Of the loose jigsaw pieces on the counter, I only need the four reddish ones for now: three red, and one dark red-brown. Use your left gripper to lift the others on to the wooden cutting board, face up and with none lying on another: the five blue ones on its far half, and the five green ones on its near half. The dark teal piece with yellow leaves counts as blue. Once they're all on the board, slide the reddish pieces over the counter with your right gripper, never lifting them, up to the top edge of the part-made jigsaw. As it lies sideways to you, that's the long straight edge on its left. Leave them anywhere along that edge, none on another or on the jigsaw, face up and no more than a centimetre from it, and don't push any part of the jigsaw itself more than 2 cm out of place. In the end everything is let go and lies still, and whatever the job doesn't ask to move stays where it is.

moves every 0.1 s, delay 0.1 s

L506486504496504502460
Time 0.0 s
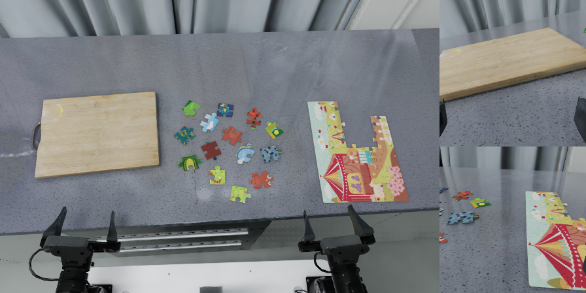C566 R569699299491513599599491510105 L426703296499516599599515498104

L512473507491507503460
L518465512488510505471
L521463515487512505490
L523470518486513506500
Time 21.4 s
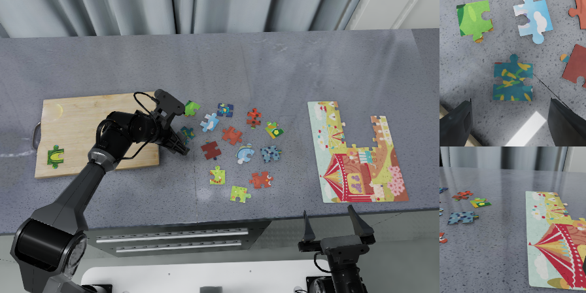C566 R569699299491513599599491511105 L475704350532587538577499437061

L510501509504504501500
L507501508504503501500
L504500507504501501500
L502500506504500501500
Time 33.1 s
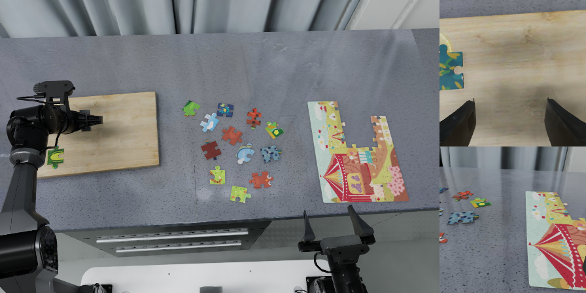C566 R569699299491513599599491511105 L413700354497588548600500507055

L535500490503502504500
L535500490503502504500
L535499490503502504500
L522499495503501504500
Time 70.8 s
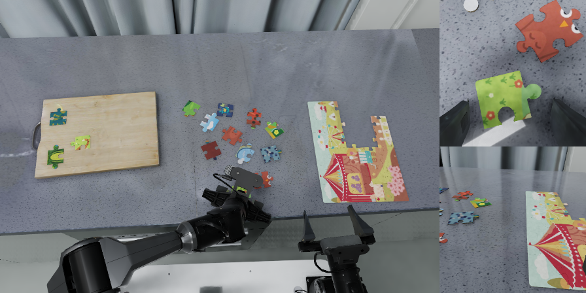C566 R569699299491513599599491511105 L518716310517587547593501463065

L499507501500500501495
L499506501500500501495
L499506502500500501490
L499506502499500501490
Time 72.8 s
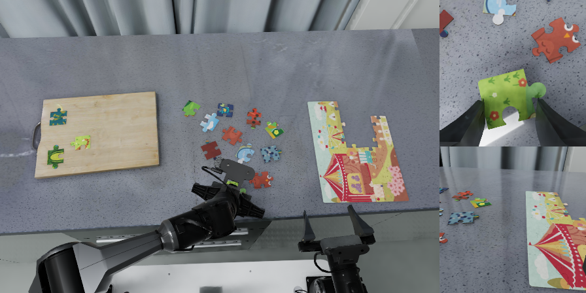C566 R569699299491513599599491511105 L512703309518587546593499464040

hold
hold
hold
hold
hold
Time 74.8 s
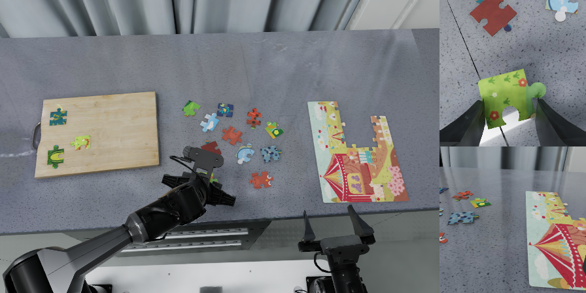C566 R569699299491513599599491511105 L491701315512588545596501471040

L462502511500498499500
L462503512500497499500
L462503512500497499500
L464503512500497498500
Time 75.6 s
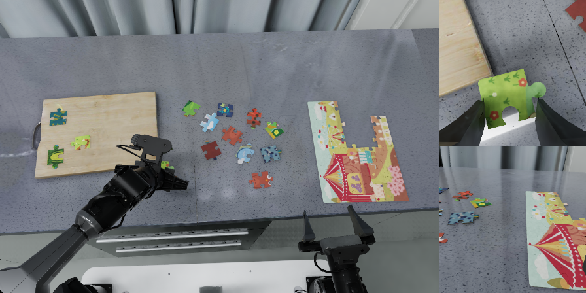C566 R569699299491513599599491511105 L461701323508589545598502480040

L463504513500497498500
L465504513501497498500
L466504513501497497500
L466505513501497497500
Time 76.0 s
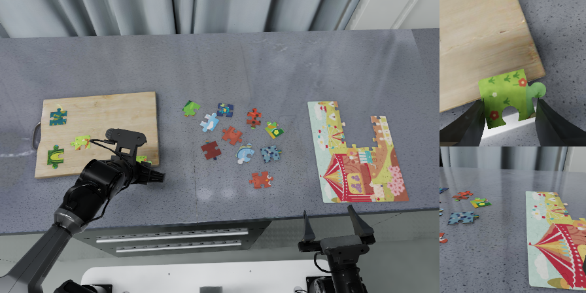C566 R569699299491513599599491511105 L447702326505589545599502484040

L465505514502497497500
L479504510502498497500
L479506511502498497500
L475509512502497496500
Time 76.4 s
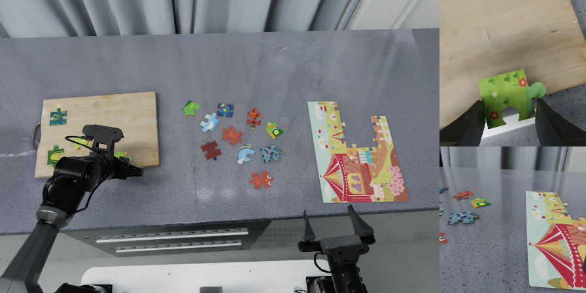C566 R569699299491513599599491511105 L438703328504589545599502486040

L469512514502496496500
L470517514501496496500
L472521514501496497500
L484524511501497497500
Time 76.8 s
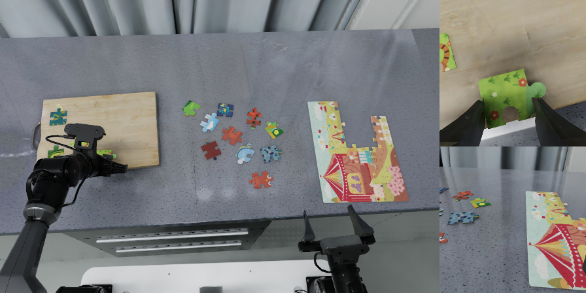C566 R569699299491513599599491511105 L426706330503589546599501490040

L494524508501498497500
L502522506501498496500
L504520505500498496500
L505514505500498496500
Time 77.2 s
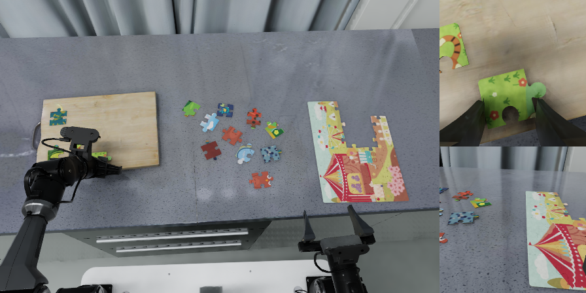C566 R569699299491513599599491511105 L424712331503589546599502490040

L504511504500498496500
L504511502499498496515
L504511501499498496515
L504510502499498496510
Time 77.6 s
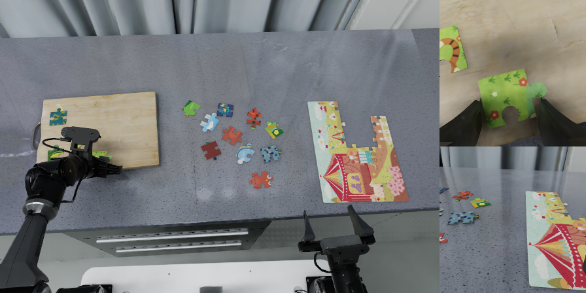C566 R569699299491513599599491511105 L423712332503588547599502490054

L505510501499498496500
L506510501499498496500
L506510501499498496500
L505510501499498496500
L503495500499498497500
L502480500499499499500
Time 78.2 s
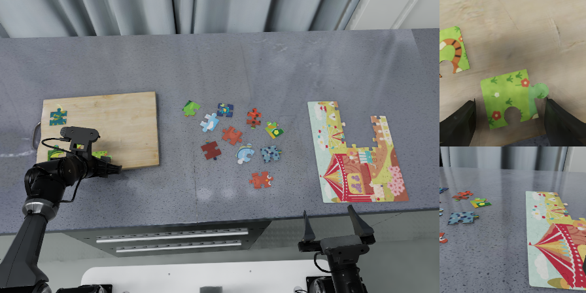C566 R569699299491513599599491511105 L423712332503588547599502490054

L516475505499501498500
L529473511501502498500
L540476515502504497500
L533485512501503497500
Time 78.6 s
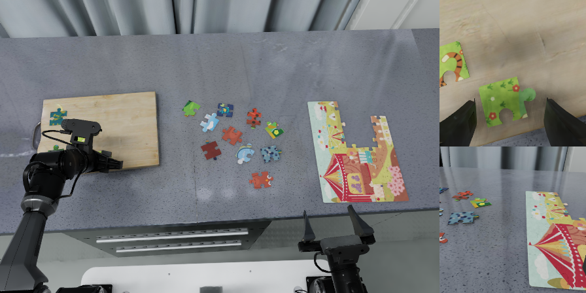C566 R569699299491513599599491511105 L428703334503589546599504486054

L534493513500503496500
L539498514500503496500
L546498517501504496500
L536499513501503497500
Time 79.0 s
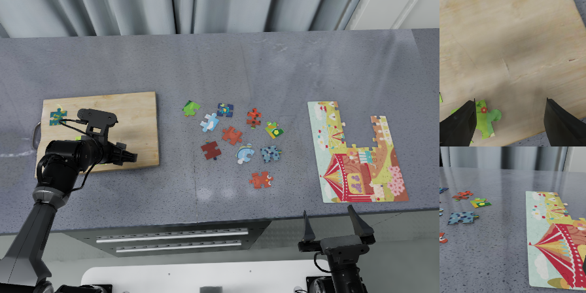C566 R569699299491513599599491511105 L440701339507588546598503480054

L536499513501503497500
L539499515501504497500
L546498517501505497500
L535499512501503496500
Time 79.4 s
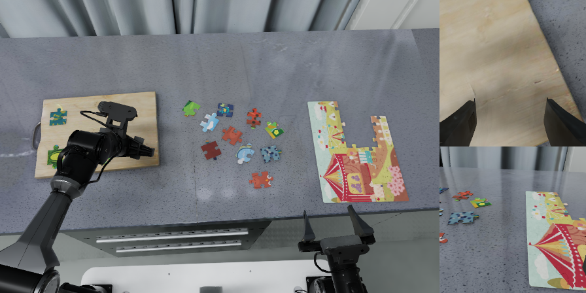C566 R569699299491513599599491511105 L449700343509588546597503475054

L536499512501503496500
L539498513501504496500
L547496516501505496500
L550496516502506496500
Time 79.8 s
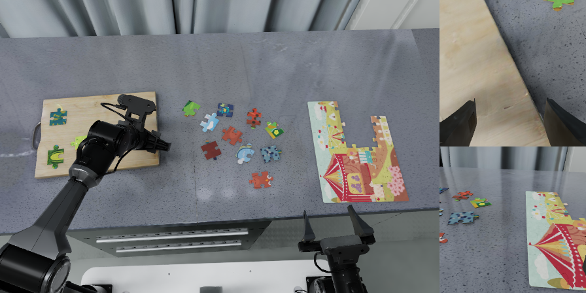C566 R569699299491513599599491511105 L459700347512588546595503470054

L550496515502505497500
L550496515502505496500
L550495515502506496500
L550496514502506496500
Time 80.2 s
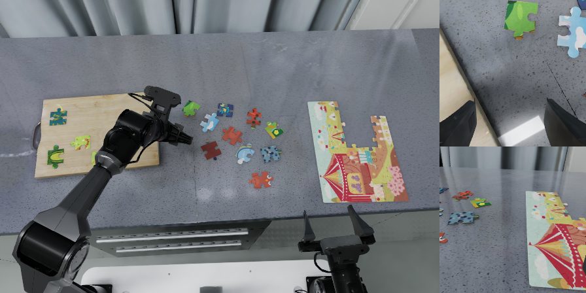C566 R569699299491513599599491511105 L473701353515588545593503464054

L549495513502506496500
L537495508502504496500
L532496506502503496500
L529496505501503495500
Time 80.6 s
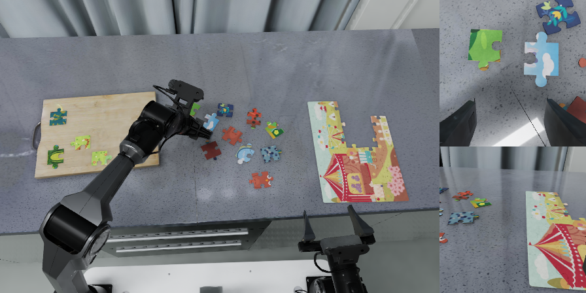C566 R569699299491513599599491511105 L484702358518588544591503459054

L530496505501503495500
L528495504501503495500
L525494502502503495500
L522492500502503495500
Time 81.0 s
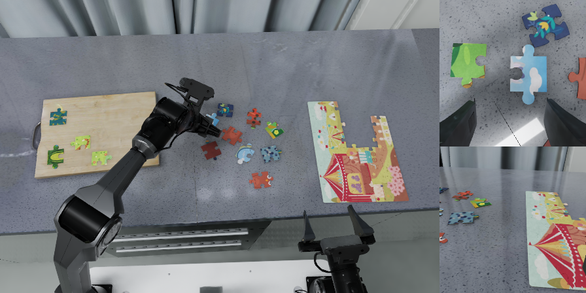C566 R569699299491513599599491511105 L490705361518588543590503456054

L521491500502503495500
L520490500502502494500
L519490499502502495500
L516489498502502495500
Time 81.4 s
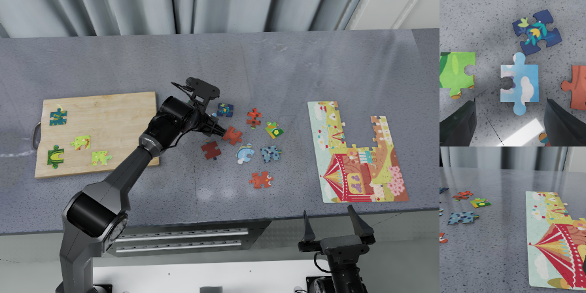C566 R569699299491513599599491511105 L492706362519588543589503455054

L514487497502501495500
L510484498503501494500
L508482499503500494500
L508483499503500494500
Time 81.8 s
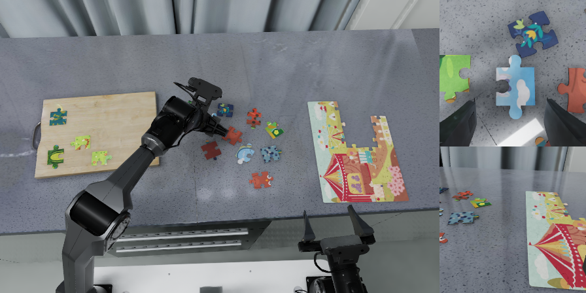C566 R569699299491513599599491511105 L493707362519588543589502455054

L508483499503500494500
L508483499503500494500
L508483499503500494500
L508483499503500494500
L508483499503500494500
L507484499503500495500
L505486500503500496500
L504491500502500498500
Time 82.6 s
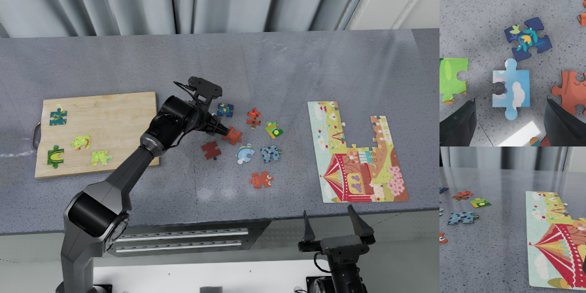C566 R569699299491513599599491511105 L494704362522587544589500455054

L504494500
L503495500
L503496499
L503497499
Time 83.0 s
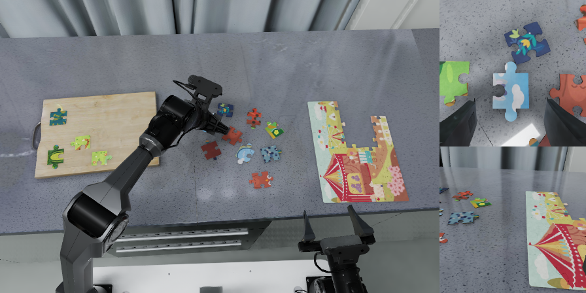C566 R569699299491513599599491511105 L495703362523587544589500455054

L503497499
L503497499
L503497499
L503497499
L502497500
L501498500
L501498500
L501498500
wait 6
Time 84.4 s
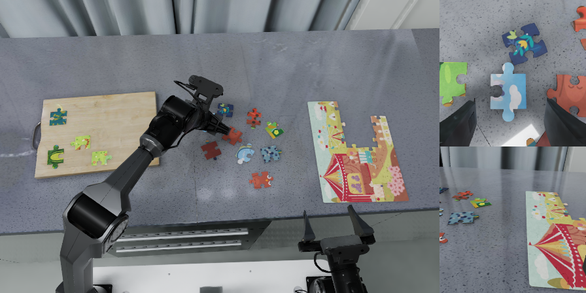C566 R569699299491513599599491511105 L495703362523586545589500455054

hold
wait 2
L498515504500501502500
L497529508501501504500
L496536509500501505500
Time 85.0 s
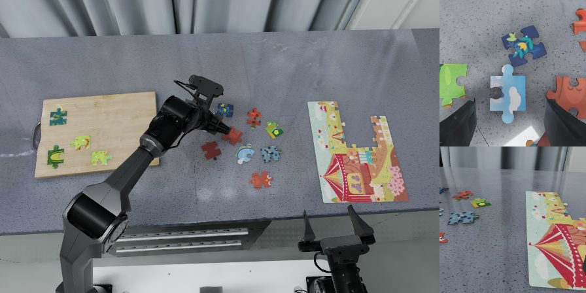C566 R569699299491513599599491511105 L496704362524586546589500454054

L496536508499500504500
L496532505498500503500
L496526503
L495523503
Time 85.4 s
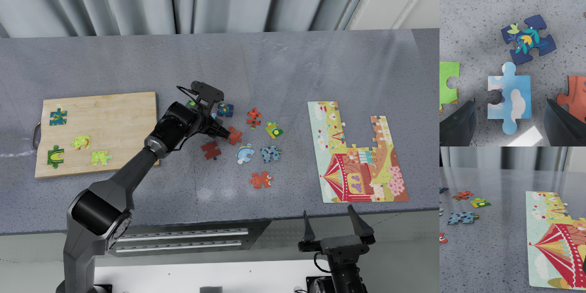C566 R569699299491513599599491511105 L496712363522586546589501454054

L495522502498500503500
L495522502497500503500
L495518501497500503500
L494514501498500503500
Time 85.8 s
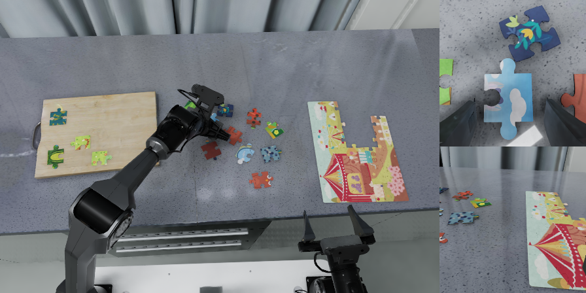C566 R569699299491513599599491511105 L496715363522587545589501454054

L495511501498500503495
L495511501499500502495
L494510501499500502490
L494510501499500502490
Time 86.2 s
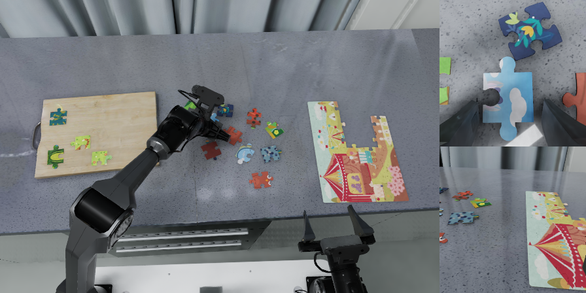C566 R569699299491513599599491511105 L496716363522587545589501454045

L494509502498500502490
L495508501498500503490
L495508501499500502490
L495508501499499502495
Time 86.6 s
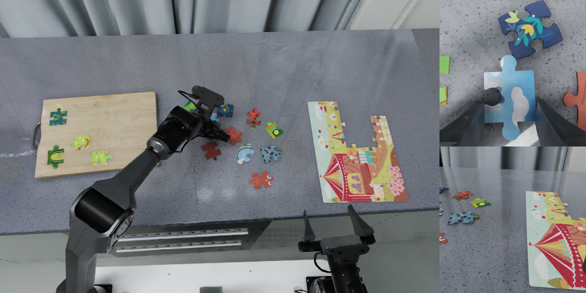C566 R569699299491513599599491511105 L496716363522587545589501454040

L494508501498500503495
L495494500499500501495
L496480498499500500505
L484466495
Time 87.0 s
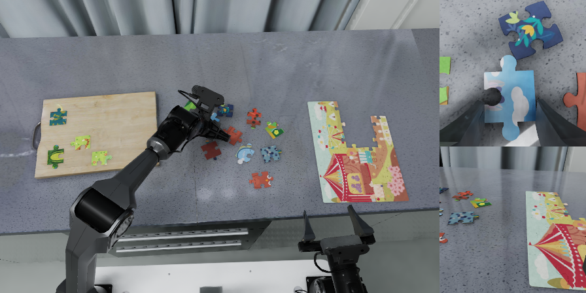C566 R569699299491513599599491511105 L496715363522587545589501454040

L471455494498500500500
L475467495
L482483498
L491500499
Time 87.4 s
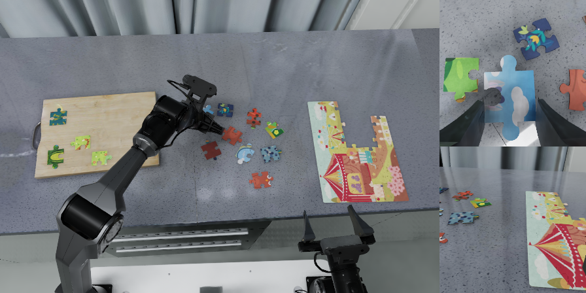C566 R569699299491513599599491511105 L490702362523586545589500455040

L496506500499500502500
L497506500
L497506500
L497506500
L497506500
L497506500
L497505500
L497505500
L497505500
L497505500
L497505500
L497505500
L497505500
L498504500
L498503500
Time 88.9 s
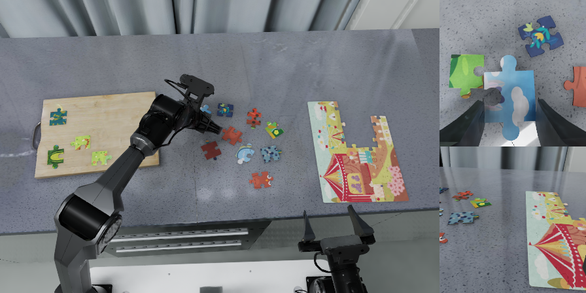C566 R569699299491513599599492511105 L489703362522587544589500454040

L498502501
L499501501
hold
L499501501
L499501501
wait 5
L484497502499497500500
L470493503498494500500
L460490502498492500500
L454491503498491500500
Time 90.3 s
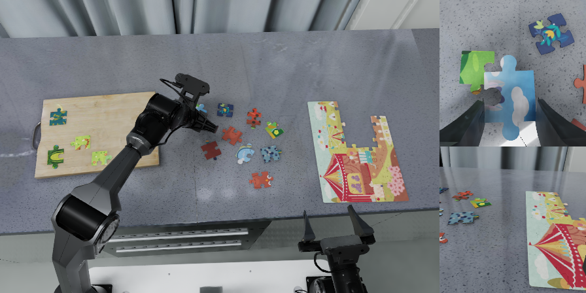C566 R569699299491513599599492511105 L483702363520587545591501459040

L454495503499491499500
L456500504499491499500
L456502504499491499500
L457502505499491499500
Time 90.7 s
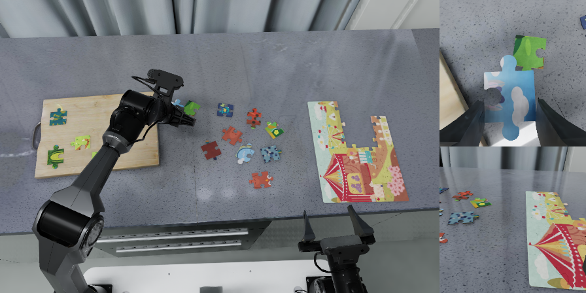C566 R569699299491513599599492511105 L468700364515587546595501469040

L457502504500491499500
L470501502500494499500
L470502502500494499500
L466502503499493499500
